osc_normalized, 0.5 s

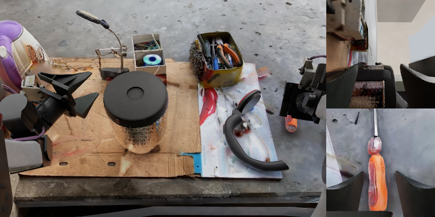R 479 -402 18, 64 -14 -75, -21 -98 0, 58. L 454 202 178, 88 -47 1, 0 2 100, 79. Camera 2 1 705, 58 1 -81, 0 -100 -1

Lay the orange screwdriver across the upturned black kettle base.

[0.006, -0.004, 0.018, -0.012, -0.006, -0.008, 1.00, 0.000, 0.000, 0.000, 0.000, 0.000, 0.000, -0.80]
